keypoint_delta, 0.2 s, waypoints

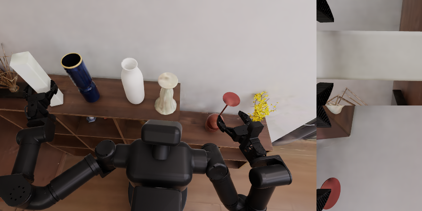R 365 802 415, -20 26 95, 98 1 21, 105. L -627 781 586, -28 9 95, -96 0 -28, 105. Camera 1358, 1 87 49, 100 -1 0

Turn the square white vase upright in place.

L494501515504498501495499499
